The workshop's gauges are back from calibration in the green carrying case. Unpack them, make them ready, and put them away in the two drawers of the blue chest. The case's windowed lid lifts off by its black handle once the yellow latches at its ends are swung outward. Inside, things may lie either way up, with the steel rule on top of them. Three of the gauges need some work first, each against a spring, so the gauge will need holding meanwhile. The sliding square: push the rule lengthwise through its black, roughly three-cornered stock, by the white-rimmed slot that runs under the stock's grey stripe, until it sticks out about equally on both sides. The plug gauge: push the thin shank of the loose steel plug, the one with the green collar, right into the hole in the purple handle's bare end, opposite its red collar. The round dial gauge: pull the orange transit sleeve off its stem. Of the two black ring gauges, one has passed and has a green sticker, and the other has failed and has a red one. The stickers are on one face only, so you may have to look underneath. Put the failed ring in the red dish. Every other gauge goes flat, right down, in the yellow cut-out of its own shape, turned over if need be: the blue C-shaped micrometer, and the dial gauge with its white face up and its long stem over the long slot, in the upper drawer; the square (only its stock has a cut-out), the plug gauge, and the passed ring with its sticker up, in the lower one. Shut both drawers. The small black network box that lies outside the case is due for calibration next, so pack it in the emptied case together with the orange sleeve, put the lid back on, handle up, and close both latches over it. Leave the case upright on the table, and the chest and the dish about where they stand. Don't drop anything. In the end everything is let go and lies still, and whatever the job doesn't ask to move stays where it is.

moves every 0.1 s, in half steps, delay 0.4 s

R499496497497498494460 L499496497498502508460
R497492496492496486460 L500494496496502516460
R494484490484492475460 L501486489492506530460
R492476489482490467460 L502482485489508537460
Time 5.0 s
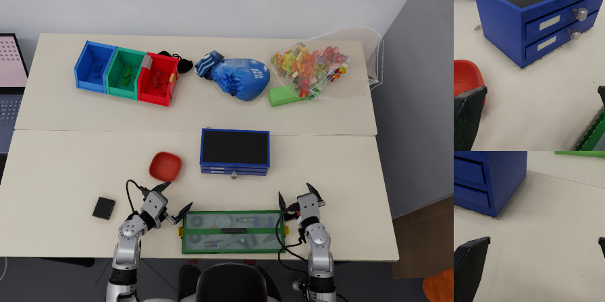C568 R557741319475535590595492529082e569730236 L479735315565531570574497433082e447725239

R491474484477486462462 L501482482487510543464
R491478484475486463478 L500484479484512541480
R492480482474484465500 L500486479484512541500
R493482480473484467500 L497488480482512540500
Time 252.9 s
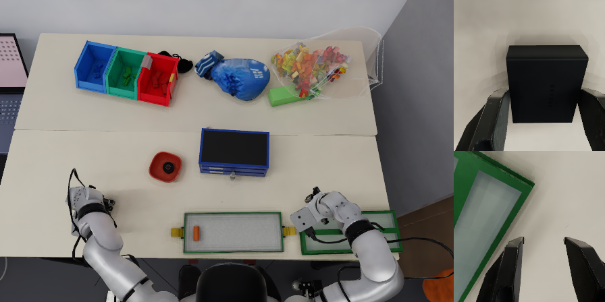C568 R572738304495598521447480583030e583671259 L421753307503600509402501522046e445689273

R534496480489522517500
R530502478490520515500
R532504475488522514500
R531506476488520514500
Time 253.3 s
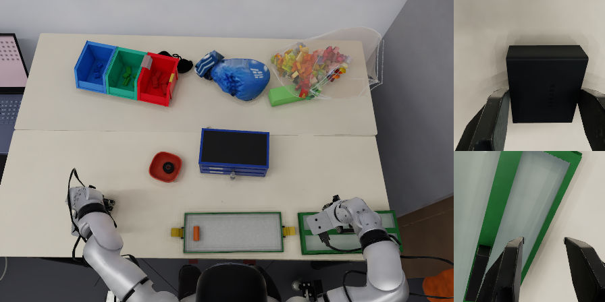C568 R582740298494599513463485592030e586673255 L421753307503600509402501522046e445689273

R534506475488522514500
R514502487493512512500
R508500490494508510500
R506502490494508510500
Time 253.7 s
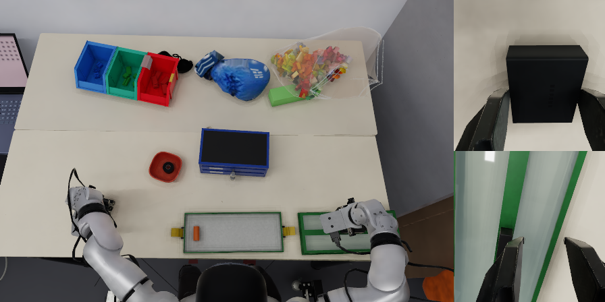C568 R592740293491599507480491598030e586675254 L421753307503600509402501522046e445689273

R507504488494508510500
R502504492495506509500
R501504494495504509500
R498504495495504509500
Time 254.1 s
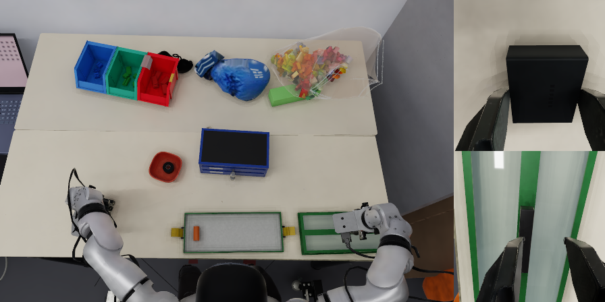C568 R597740291489599505489494599030e587676255 L421753307503600509402501522046e445689273

R498504495497504510500
R497504496498504508500
R497504496498502508500
R491502500498500508500
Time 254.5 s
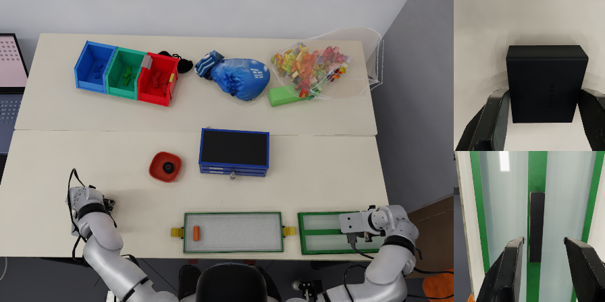C568 R601741289488599502496498600030e587678256 L421753307503600509402501522046e445689273

R487502502501498507500
R484502505501496507500
R483504502501496507500
R483504502501496507500
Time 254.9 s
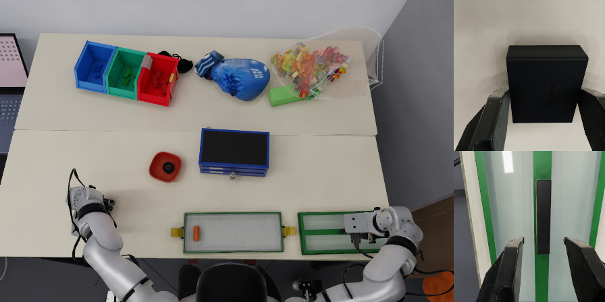C568 R603741288488599500500500600030e587679256 L421753307503600509402501522046e445689273

R483504502501496507500
R487502502502496505500
R491502500
R496502500
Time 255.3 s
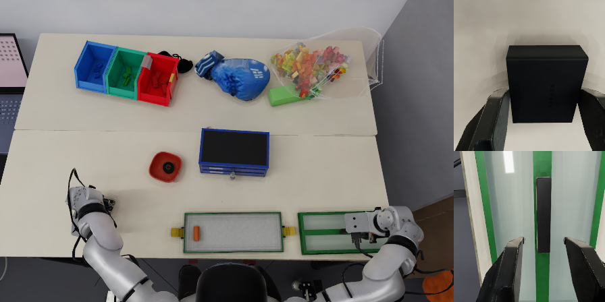C568 R603741288488599501500499600030e587679257 L421753307503600509402501522046e445689273

R498502499
hold
hold
hold
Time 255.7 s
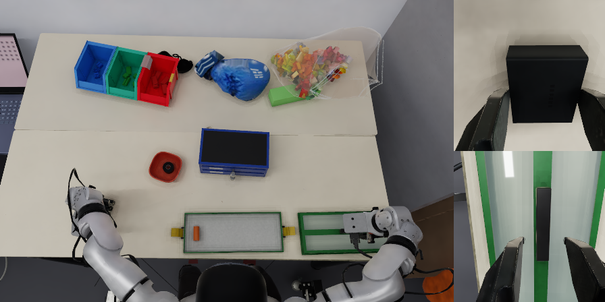C568 R601741288485599501498499600030e587680257 L421753307503600509402501522046e445689273

R499512502 L500488500
R496524503 L500476500
R496538503 L513458498500498500490
R499542502498498499500 L522450489496494503490
R502530501 L545458481496488503490
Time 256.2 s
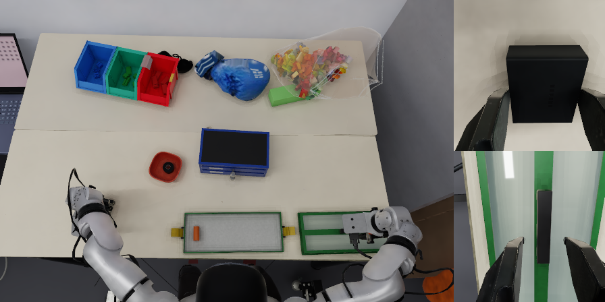C568 R601741288485599501498499600030e587680257 L421753307503600509402501522046e445688272

R501514503 L566472475495484502490
R501502503 L563486480495486497490
L575494484496488495490
L578496486499486497490
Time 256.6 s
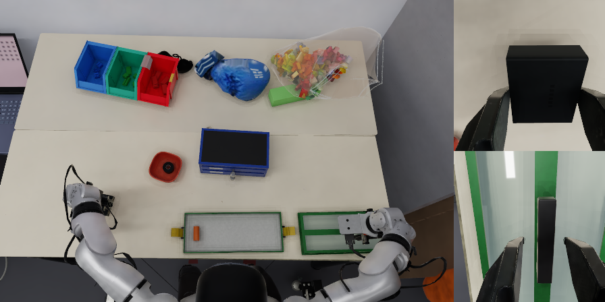C568 R600748288485599499497500600030e586683259 L423745308503599512402501519046e443682270

L577494490500488496490
R501502498500500500469 L583494491501488494490
R501502498500500500469 L588496489500486496490
R500502500500500500483 L580496492501488494490
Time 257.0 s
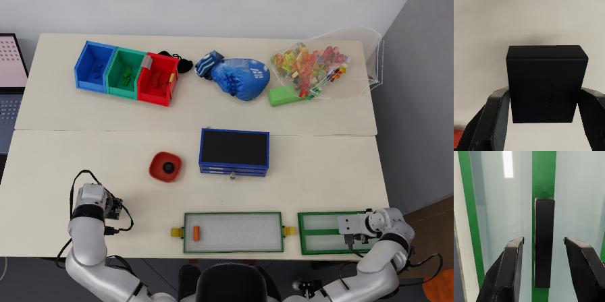C568 R600748288485599500497499600030e586684259 L432742304500600510400499508046e441676266

R500502500500500500488 L586494493504486493490
R500502500500500500488 L585494490505484496490
R500502500500500500488 L577496488501486494490
L578498486500486496490
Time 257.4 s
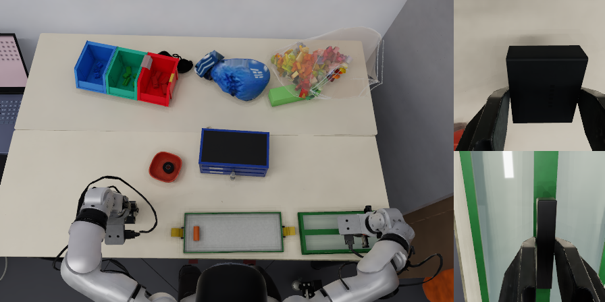C568 R600749288485599500497499600012e586684259 L443742302499600509400499498046e440675264

L583496486502484497490
L577496488503486495490
L578496486500486496490
L581496485502484497490
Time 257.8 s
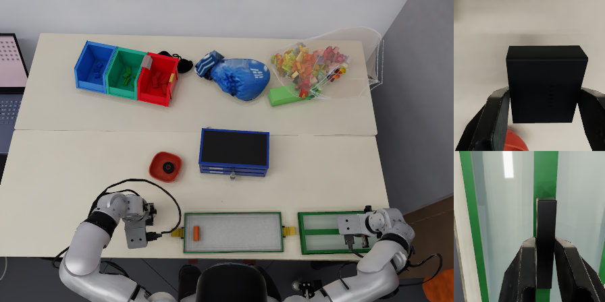C568 R600749288485599500497499600012e586684259 L454742300499599510401500488046e440674263

L576494487502486497490
L576492487504484497490
L580492487504482497490
L574492486503488495490
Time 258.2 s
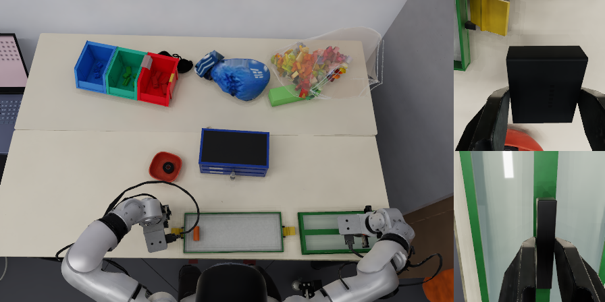C568 R600749288485599500497499600012e586684259 L466742298498599510402500478046e441674265

L572492485503484495490
L578492484502482497490
L570494484502486497490
L569498483502484497490e542520535
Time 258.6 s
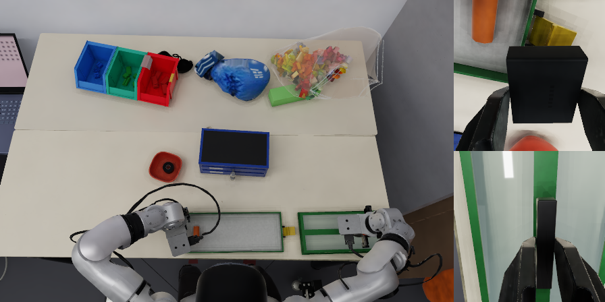C568 R600749288485599500497499600012e586684259 L478742296497599511405500469046e446674271

L574504482502482497490e552528538
L570502484503486495490
L556510490505486496490
L549524490502488497490
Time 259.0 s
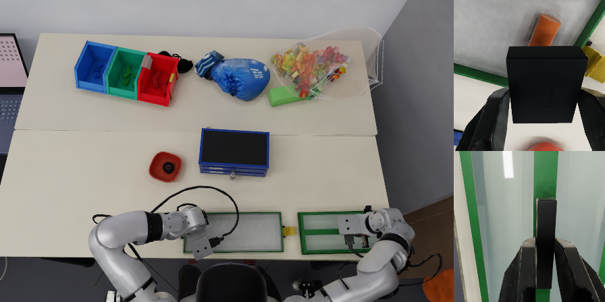C568 R600749288485599500497499600012e586684259 L489743294495599512409500458046e454675278

L540536490500494496490
L522534501503496495490
L508522502
L509512500
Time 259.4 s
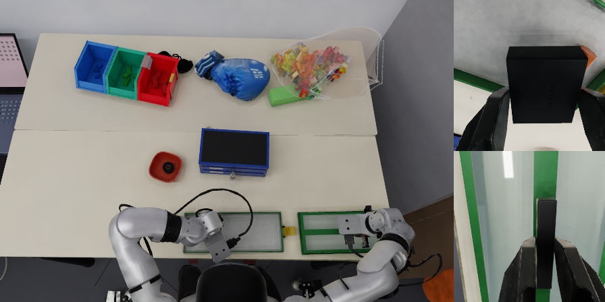C568 R600749288485599500497499600012e586684259 L498745291494599512412500452046e461680282

L511502501505504496490
L512498500
L510498499502504497514
L509498496500504496510
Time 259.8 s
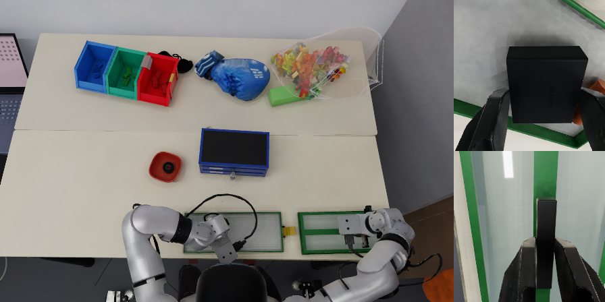C568 R600749288485599500497499600012e586684259 L501752290494599511414500449046e465685285

L509498496500504496508
L511496497
L510494499
L508496498
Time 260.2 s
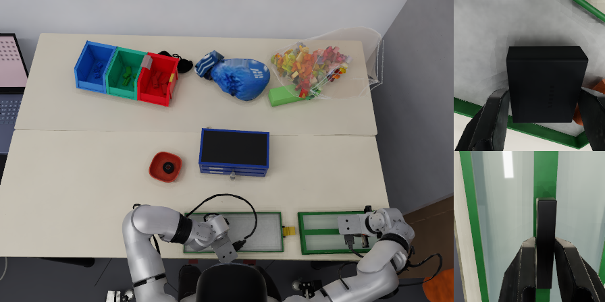C568 R600749288485599500497499600012e586684259 L501752291494599512414501449051e466685285

L505488498
L503482499
L500472500
L499470497
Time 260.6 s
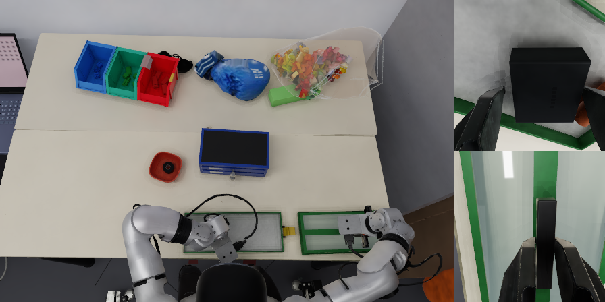C568 R600749288485599500497499600012e586684259 L502752291496599512414503450055e465685284

L497472496
L498478495
L499482497
L500482496
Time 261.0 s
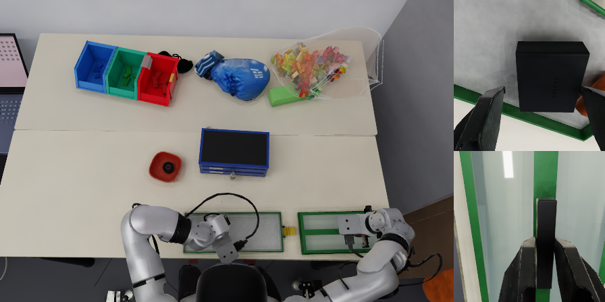C568 R600749288485599500497499600012e586684259 L502749291497599514413504450055e465683284

L499482497
L497482496
L499488497
L499494497
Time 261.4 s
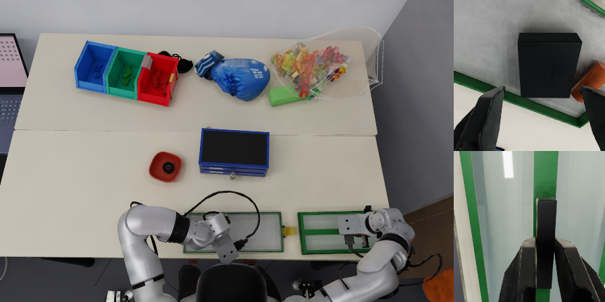C568 R600749288485599500497499600012e586684259 L502745291497599514413504451055e464681284

hold
hold
hold
hold
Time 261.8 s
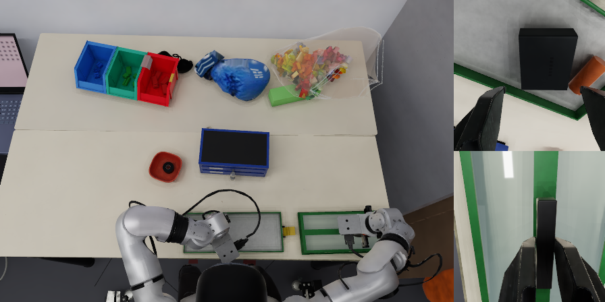C568 R600749288485599500497499600012e586684259 L502742291497599513413504450055e464679283

hold
hold
hold
hold
R498490499 L489502496499504497460
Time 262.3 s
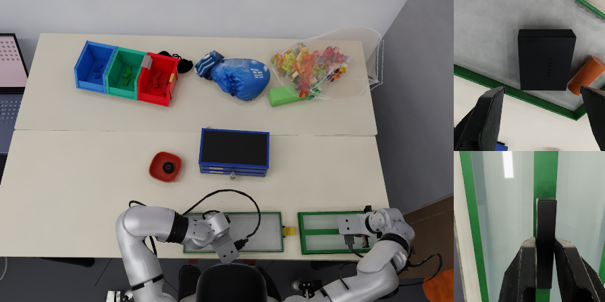C568 R600749288485599500497499600012e586684259 L502742291497599513413504450055e464679283

R496480500 L476502494498510492460
R489460499 L455506486496520482460
R490446494 L442512481497530476479
R464454491 L436514476497536473495
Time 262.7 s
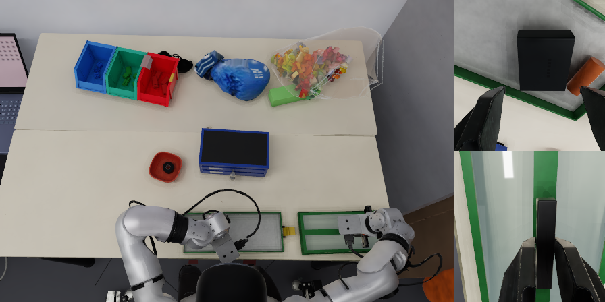C568 R600749288485599501497499600012e586683259 L502742291497599512413503450049e462679283

R440470489496502500490 L437514470495542472500
R421486490 L441514467495542472500
R415496492 L439516471497538473500
R436498496 L457514474497528480500
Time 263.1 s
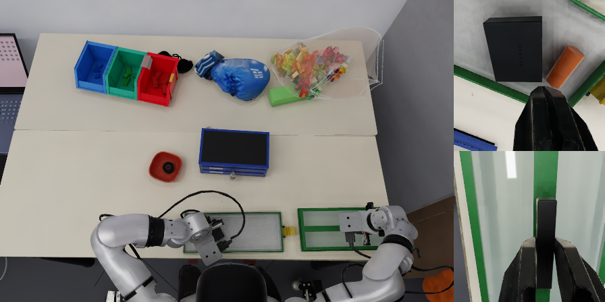C568 R598741290484599503498496600012e587678256 L493742290508599511411513457000e450678275

R434498500 L455514475499526481500
R428494506504496497490 L449512476499528477500
R437494506504496497490 L452512480498520483500
R434494507 L449512476498522483500
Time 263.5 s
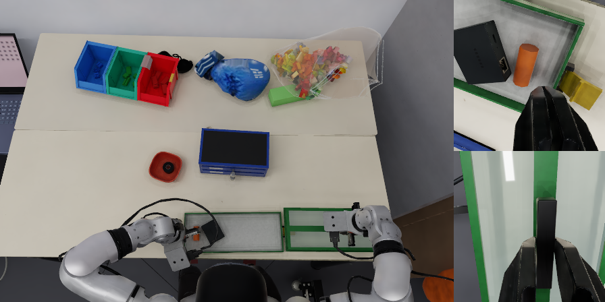C568 R585739288483599500500500600012e587673250 L482743286529595508407530477000e438677260

R425494507e497502514 L445512476501524478500
R433490509504496500490e498504512 L447512480502518485500
R428488510506496501490 L469510485499512493500
R420484517509496500490 L490504492
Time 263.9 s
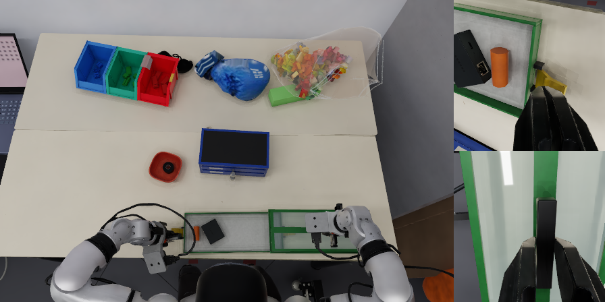C568 R576739287485599500501500600012e587672250 L476744284542591505410542490000e435678254

R433490509504496500490 L495504493
R431490505 L497504494
R427488508 L498504495
R433488506505496503490 L498506495
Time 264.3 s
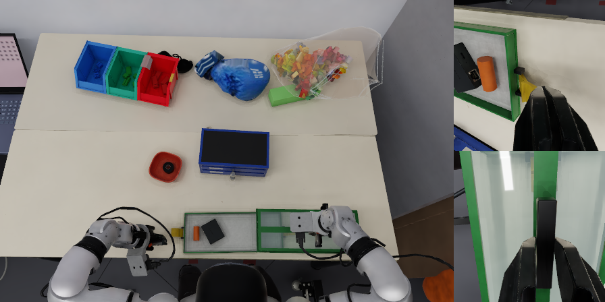C568 R566739288486599501501499600012e586673253 L469745282548588503413548498000e434678252

R432488503 L498504495
R427488508 L499504497
R433490506
R431488505
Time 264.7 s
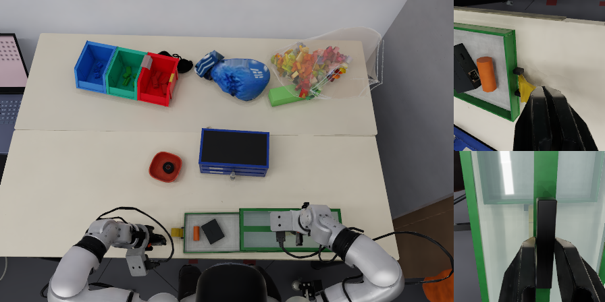C568 R552739288485599500498500600012e582672261 L469745282549587502413549498000e434678252

R427488508
R432488503
R434486507e463510534
R433488509e458512534
